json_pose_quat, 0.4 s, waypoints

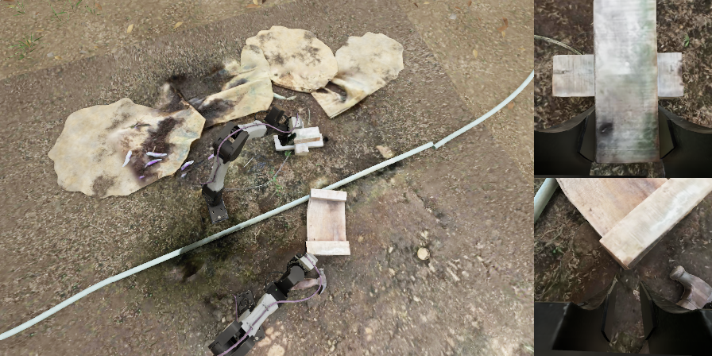R 296 -133 233, 76 39 -52, 45 -89 -1, 31. L 472 447 208, 77 -23 -60, -24 -97 5, 63. Camera 121 -145 1512, 11 31 -94, 94 -34 0
{"right": {"position": [0.296, -0.133, 0.233], "rotation": [0.116, -0.848, -0.199, -0.478], "gripper": 0.031}, "left": {"position": [0.472, 0.447, 0.208], "rotation": [0.079, 0.889, -0.098, 0.440], "gripper": 0.063}}

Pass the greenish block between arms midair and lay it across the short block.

{"right": {"position": [0.298, -0.132, 0.227], "rotation": [0.116, -0.848, -0.198, -0.477], "gripper": 0.030}, "left": {"rotation": [0.077, 0.890, -0.098, 0.439], "gripper": 0.087}}
